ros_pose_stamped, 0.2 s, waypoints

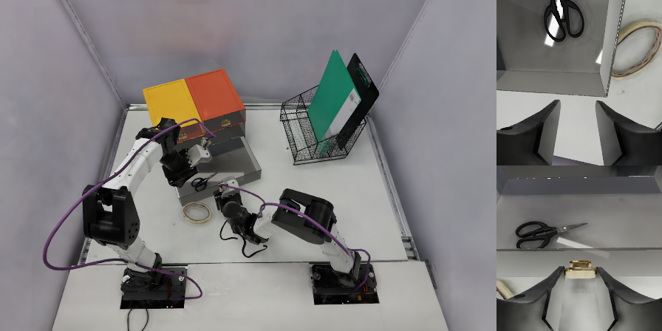R 300 90 55, 92 35 -18, 35 -93 -1, 35. L 307 237 130, 10 -25 -96, -92 -39 1, 38. Camera -162 9 970, 53 -1 -85, -2 -100 0
right_pose: {position: {x: 0.2998, y: 0.0895, z: 0.0552}, orientation: {x: -0.755, y: -0.137, z: -0.631, w: 0.118}}
right_gripper: {position: 0.0351}
left_pose: {position: {x: 0.3069, y: 0.2367, z: 0.1299}, orientation: {x: 0.827, y: -0.546, z: 0.112, w: 0.080}}
left_gripper: {position: 0.0377}

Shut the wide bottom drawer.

right_pose: {position: {x: 0.3060, y: 0.0920, z: 0.0550}, orientation: {x: -0.759, y: -0.143, z: -0.625, w: 0.115}}
right_gripper: {position: 0.0000}
left_pose: {position: {x: 0.2641, y: 0.2582, z: 0.1237}, orientation: {x: 0.774, y: -0.616, z: 0.100, w: 0.108}}
left_gripper: {position: 0.0379}
